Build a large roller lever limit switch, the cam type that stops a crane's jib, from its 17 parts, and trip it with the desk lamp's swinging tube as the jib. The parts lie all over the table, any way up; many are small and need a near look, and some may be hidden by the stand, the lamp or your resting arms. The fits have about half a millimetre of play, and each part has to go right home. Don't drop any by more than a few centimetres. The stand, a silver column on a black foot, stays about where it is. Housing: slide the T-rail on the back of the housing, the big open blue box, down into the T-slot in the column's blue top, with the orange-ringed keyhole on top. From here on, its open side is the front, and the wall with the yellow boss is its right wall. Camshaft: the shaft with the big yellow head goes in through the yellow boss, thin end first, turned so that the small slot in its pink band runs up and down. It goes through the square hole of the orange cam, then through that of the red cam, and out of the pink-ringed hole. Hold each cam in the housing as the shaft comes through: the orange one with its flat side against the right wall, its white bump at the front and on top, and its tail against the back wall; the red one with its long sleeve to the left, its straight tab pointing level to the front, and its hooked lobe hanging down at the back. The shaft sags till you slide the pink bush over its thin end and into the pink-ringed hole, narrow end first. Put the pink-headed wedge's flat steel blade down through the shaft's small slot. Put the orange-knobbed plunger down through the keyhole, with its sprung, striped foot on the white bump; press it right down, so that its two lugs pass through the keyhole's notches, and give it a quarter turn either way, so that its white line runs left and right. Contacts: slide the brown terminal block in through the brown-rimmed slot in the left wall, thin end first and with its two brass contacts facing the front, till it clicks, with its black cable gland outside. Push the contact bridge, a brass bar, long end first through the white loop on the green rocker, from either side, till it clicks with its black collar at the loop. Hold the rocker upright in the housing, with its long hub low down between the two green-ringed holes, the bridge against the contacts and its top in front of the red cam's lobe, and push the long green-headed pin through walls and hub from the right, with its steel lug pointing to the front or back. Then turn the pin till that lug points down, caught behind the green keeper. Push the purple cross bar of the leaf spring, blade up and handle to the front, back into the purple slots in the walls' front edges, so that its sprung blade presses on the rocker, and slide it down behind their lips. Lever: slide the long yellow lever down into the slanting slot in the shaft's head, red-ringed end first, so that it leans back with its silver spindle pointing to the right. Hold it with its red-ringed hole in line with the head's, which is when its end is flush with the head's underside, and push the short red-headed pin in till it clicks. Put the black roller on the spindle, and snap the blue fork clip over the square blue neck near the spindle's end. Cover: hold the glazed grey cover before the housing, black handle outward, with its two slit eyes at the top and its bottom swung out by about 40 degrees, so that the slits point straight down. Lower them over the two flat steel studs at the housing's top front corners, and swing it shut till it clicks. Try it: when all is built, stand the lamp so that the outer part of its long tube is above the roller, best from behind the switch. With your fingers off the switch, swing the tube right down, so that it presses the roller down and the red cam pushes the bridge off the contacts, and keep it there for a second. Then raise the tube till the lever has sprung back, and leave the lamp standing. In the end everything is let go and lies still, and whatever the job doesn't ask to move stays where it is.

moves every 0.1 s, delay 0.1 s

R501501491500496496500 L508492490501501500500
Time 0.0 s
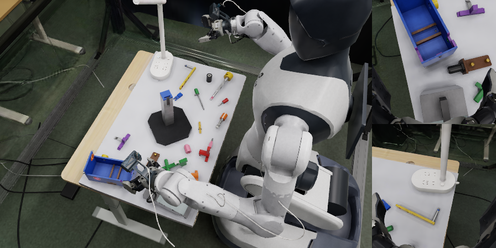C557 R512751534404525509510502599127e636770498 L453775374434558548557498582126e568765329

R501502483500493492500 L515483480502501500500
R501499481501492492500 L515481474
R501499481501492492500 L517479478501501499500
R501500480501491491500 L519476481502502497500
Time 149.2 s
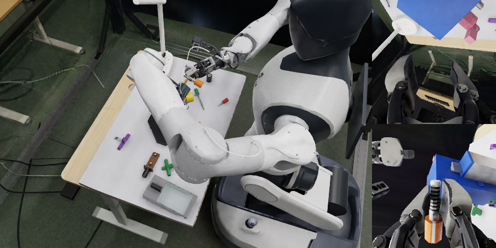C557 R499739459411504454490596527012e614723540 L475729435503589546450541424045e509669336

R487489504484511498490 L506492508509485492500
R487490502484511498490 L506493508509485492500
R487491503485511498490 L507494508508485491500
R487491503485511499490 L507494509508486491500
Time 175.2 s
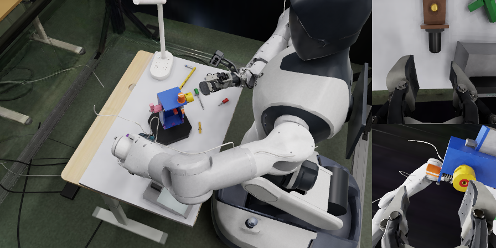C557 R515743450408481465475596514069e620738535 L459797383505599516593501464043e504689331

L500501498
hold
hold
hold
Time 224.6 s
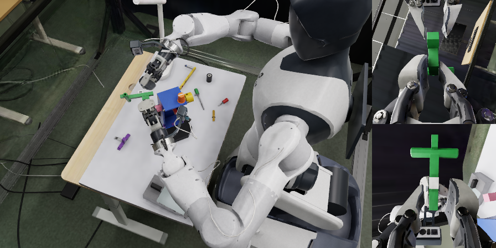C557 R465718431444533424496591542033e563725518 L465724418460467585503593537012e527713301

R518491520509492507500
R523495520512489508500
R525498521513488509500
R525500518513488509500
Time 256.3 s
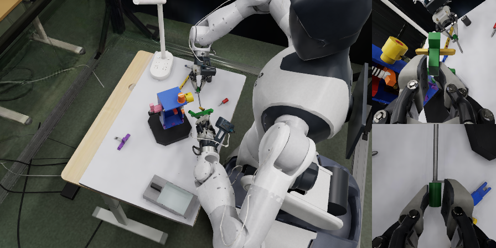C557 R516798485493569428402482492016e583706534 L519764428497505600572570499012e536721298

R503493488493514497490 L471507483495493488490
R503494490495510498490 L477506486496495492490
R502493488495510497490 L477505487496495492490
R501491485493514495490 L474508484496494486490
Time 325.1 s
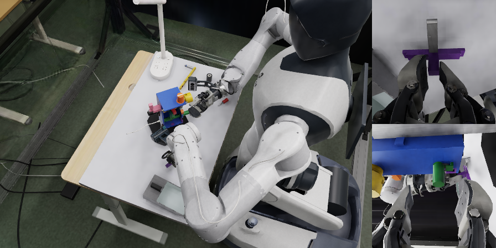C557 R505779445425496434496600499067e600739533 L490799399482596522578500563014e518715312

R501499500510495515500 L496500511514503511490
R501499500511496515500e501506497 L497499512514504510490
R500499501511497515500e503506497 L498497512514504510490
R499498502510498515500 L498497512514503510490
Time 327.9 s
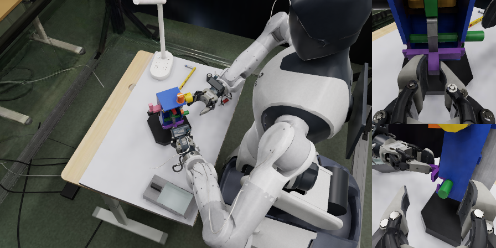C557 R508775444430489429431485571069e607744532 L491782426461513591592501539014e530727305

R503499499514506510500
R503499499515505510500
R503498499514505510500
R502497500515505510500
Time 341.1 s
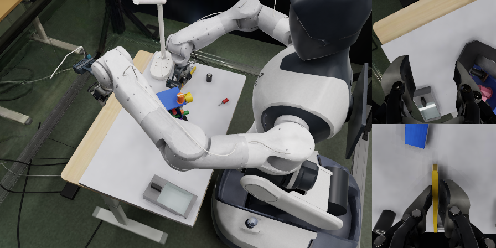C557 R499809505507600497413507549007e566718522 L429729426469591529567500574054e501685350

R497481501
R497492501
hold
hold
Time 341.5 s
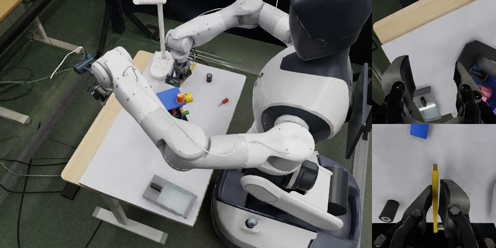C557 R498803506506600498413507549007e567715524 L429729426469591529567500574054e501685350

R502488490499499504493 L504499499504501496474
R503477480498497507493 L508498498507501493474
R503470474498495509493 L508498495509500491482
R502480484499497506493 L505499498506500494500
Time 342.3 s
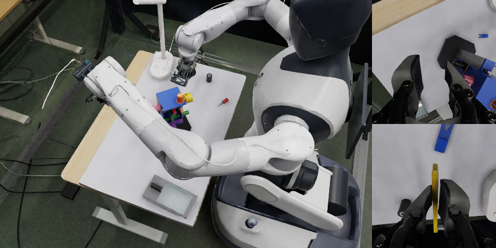C557 R500789493491599494410494543007e575709530 L435728425485588545566475571029e501687344

R501481486499496507493 L504499496505499495500
R502477481498496509493 L509499498508500493500
R501470474497494511493 L510499496510499491500
R500480484499496507493 L505500497506499494500
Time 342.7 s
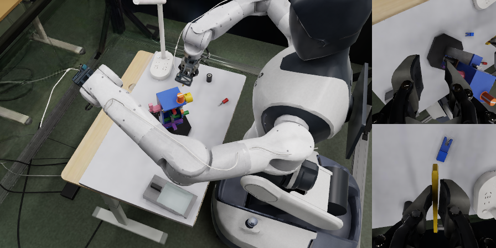C557 R501779485478597490409483537007e579705533 L438727424494583555562460567029e502689340

R500480485499496507493 L506500497506499495500
R500475481498495510493 L510497498509499493500e503500488
R499469476497494512493 L510498495510499491500e504501485
R499469476497494512493 L509500493509498491500
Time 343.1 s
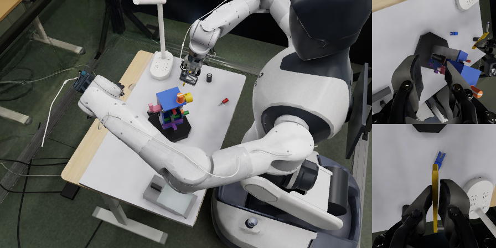C557 R501771479469594487409475533007e582704534 L442726423500577563557448563029e503691336

R498469475497494513493 L510499495510498491500
R499472478498495512493 L510499496509498492500
R499473478498494512493 L511498496510497492500
R498471477497493513493e507506503 L513497495511496490500
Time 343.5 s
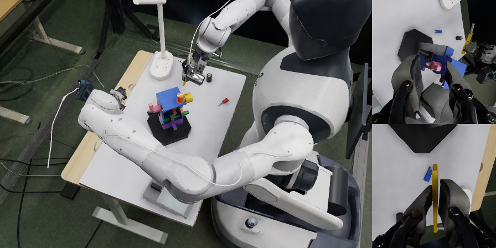C557 R500760470455587481412461527007e585702535 L446725421507568573548433557029e505693330

R498475480497494511493e505507503 L511499495509497492500
R498476479497494511493 L512499496509497492500
R496474477497494513493 L514497496511496490500
R498478480497495511493 L511499495508497492500
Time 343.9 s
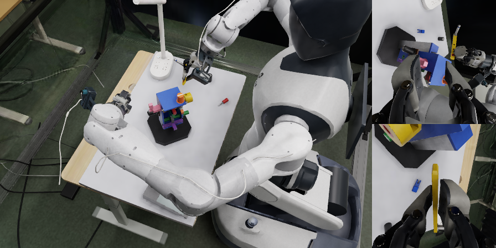C557 R499750461443578474418447521007e587704536 L451724420511555583536420548029e508697323

R497479480497494511493 L512499495508496492500
R495476477497493514493 L515496495511495490500
R497481481498495511493 L512500494508496492500
R498482480498495510493 L513500495508496492500
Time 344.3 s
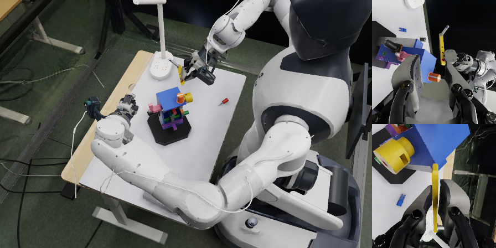C557 R497741453433566466427434517007e587704536 L456722418512542590522410538029e512700315

R494478475497493513493 L516496495510495489500
R497483479497494510493e495509499 L513499494507496492500
R496485479497494510493e494511498 L514499494507495492500
R494481474497493513493 L517496494510494489500
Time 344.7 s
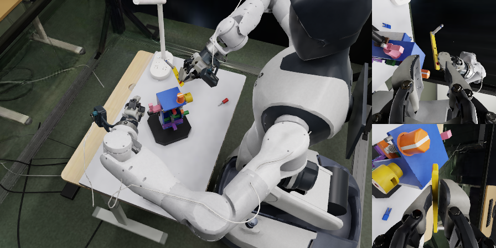C557 R495733445426553458437424514007e586705536 L461721416510529595508404528029e518702309

R496486479498495510493 L514500494506496492500
R496487478498495510493 L515500495506495491500
R493483472497493513493 L518495494508493489500
R495489476497494509493 L516500494506496491500
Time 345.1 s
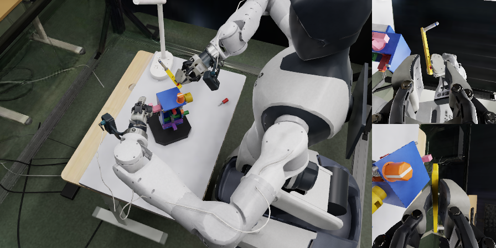C557 R492725434422536449453413511007e581708534 L467719413504515599490402515029e524702302

R494491477497495509493 L508501498502499497500
R491487472497494512493 L502501500
R494491475498494509493e485512490
R493493475498495509493e483514489
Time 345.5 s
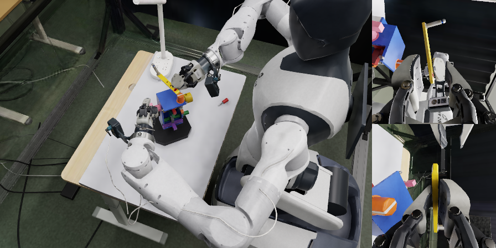C557 R489721426422524443463408511007e576710531 L469719413504513599487402513029e527702300

R491491471497494511493
R492493470497494510493
R492498476498496507493
R493499480499497505493
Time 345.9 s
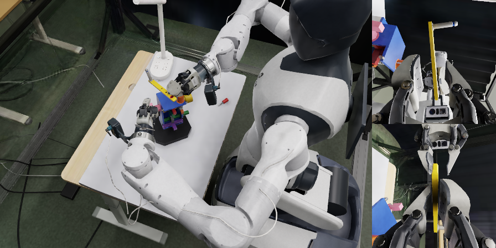C557 R486717414424510436478403512007e569714525 L469719413503513599487402513029e527702300

R494500483499498505493
R495500486499498504493
R497502489499498502493
R497500492499499502493e495508494
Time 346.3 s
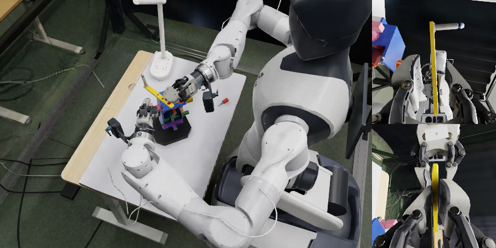C557 R484716409425505434482402512007e565715522 L469719413503513599487402513029e527702300

R498500492499499502493e496508495
R498500493499499502493
R498499493499499502493
R498500493500499502493
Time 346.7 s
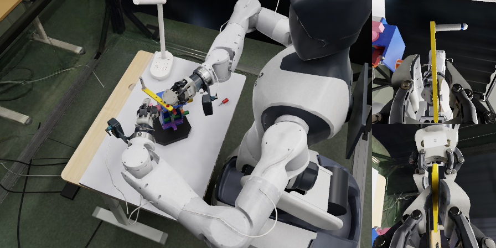C557 R483716406426502433486402513007e563717520 L469719413503513599487402513029e527702300

R498500494
R499500497
hold
hold
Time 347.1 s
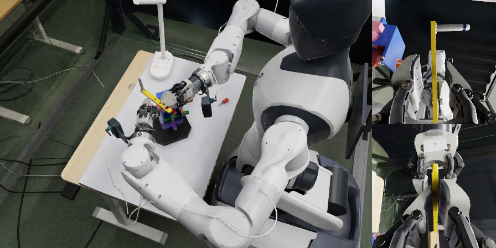C557 R482716404426501433487402513007e562718519 L469719413503513599487402513029e527702300

hold
L500501508501501499493
L500502513502502499493
L500502514502502499495
L500502511
L500501510
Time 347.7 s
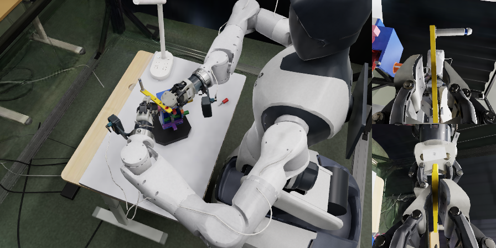C557 R482716404426501433487402513007e562718519 L469719417505511599487402512023e525703302

L501501509
L501501507
L502501506
L502501507
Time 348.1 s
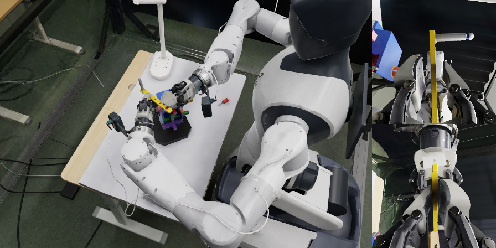C557 R482716404426501433487402513007e562718519 L469719419505511599486402512023e523704303

L502501507
L501501506
L501501505
L501501503
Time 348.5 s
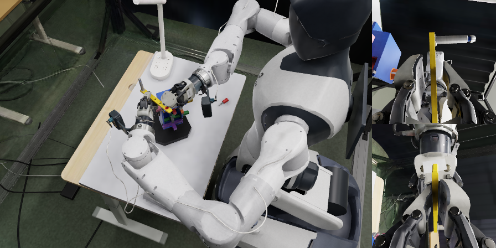C557 R482716404426501433487402513007e562718519 L469720421505511599486402511023e523704304

hold
L501501501500500499477
L501501501500500499477
L501501501500500500488
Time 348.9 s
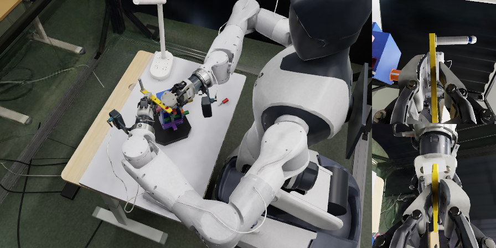C557 R482716404426501433487402513007e562718519 L470720422505511599486402512007e522704304

L500500501500500500494
L500500501500500500494
L500500501500500500494
L500500501
L501500501
L501500500
L501500500
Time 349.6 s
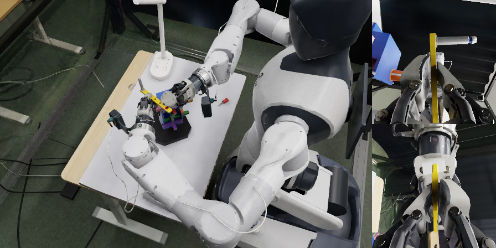C557 R482716404426501433487402513007e562718519 L469720422505511599486402512007e522704304

hold
R500501500500499500514
R500501500500499500512
R500500501500500500510
R498500502
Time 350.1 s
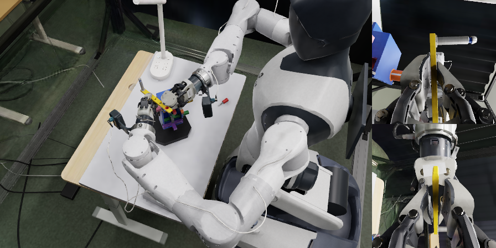C557 R483716404427501432487402513018e562718519 L470720422505511599486402512007e522704304

R498500502
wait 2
R504500507
R510500511
R509500508
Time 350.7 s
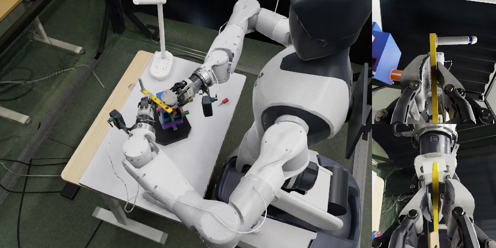C557 R484716406426501432487402513018e563718520 L470720422505511599486402512007e522704304

R507500506
R507500507
R507500507
R507499505
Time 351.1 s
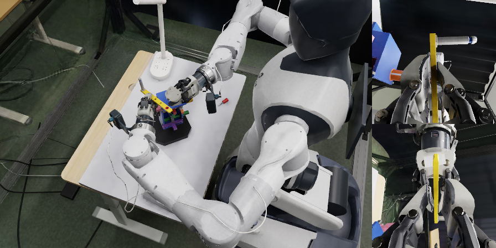C557 R487716409426501432487402513018e566718523 L470720422505511599486402512007e522704304

R506499505
R506499505
R506500506
R505500504
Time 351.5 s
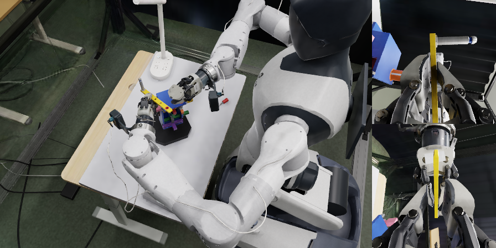C557 R489716410426501432486402513018e569718525 L470720422505511599486402512007e522704304

R502500502
R501499500
hold
hold
R500493514495501497514
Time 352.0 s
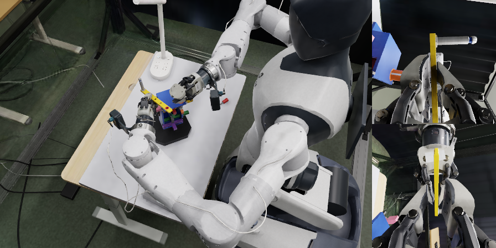C557 R489716411427501432486402513018e571718527 L470720422505511599486402512007e522704304

R500487528491503493514
R499485530491504493509
R501485528491503493500 L501498504500499506494
R501485531490503492500 L503496509500499512494
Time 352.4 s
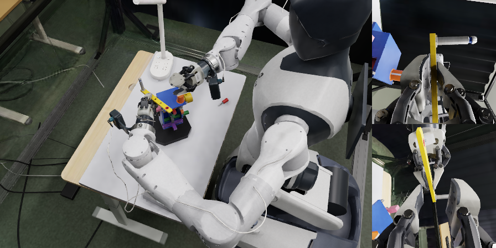C557 R490712421424501435476406526031e577717531 L469720422504511599489401512007e523704304

R499485530492503494500 L505495510500499513494
R500485530492503494500 L505494510500498513494
R500484532490504492500e523504509 L505493510500498514494
R500485529492504493500e519504507 L505493509500499513494
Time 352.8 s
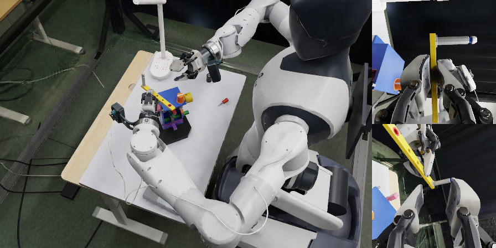C557 R489707434422502438467414539031e586717535 L471718426499512599508401512007e523704304

R500485529492503493500 L505493509500499513494
R500484533490503492500 L505493510500498514494
R499485531491504494500 L505493509501498513494
R498484531492504494500 L505493509501498513494
